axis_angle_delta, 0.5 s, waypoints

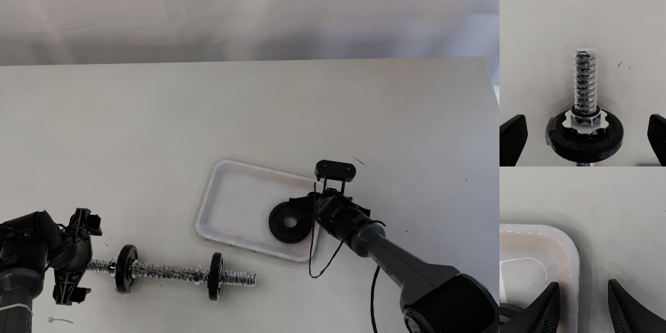R 434 -123 23, 45 -8 -89, -19 -98 0, 37. L 294 346 123, 13 -1 -99, 98 -11 13, 98. Camera 68 32 953, 45 1 -89, -2 -100 -2

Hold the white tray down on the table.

right position: -1.8 0.8 4.2; rotation: -0.07 -0.52 0.85 24.8; gripper: 9.3
left position: 0.0 0.1 -0.1; rotation: -0.57 0.22 -0.79 0.3; gripper: 10.0
